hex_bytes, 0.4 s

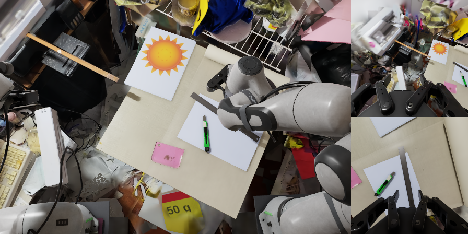R 207 1116 409, 0 100 0, 73 0 69, 61. L -438 790 332, -2 86 50, 100 1 2, 88. Camera 1207, 0 95 32, 100 0 0

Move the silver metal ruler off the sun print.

8037F68467FE809B9D64D800800800800800800000
